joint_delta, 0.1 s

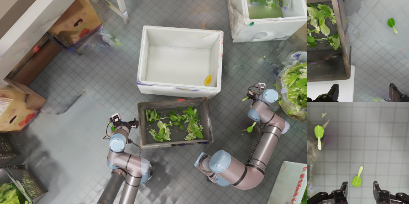R joints 54 -84 101 -115 -90 4, 529 -501 232, 11 -9 -99, 64 77 0, 48. L joints 73 -127 112 -101 -82 -15, 367 345 425, 47 0 -88, 0 100 1, 88. Camera 259 113 1722, 17 6 -98, 1 -100 -6

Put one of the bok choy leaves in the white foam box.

R490663420479499609501
